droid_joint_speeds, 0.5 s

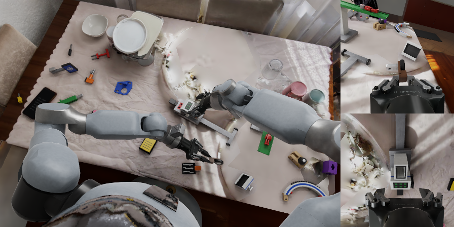R joints 34 75 -102 89 -97 20 19, 469 72 119, 3 48 -88, -100 7 0, 81. L joints 44 -46 38 -102 -42 18 23, 306 -97 50, 6 -86 -50, -95 -21 25, 20. Camera 100 -12 1011, 31 16 -94, 46 -89 0

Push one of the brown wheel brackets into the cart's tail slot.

[-0.03, 0.02, 0.00, -0.02, -0.01, -0.01, -0.02, 0.20, 0.00, 0.00, 0.00, 0.00, 0.00, 0.00, 0.00, 1.00]
